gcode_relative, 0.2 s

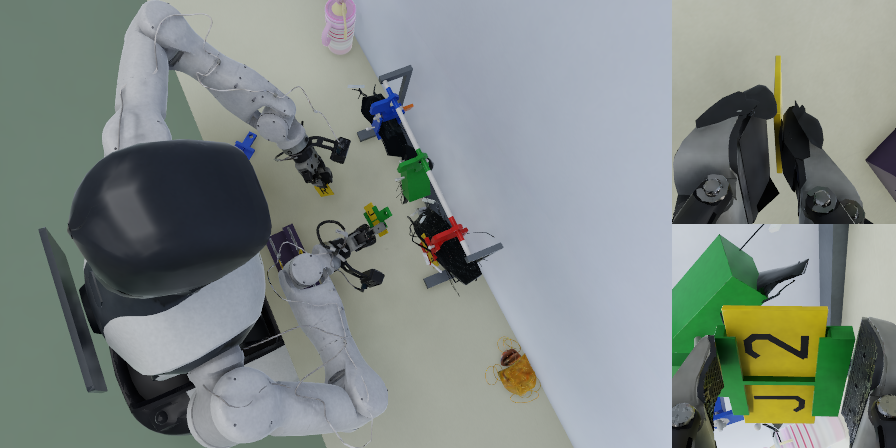R 419 5 138, 93 14 -33, -35 11 -93, 60. L 344 192 93, 24 -57 -79, -56 -75 36, 2. Camera 193 -221 1330, 11 23 -97, 92 -40 1

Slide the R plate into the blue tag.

T1 G91 G1 X0.2 Y24.5 Z4.0 A-2.6 B-4.1 C-2.4 S19.4
T2 G91 G1 X-0.3 Y-0.7 Z0.4 A-2.9 B8.5 C11.0 S0.0
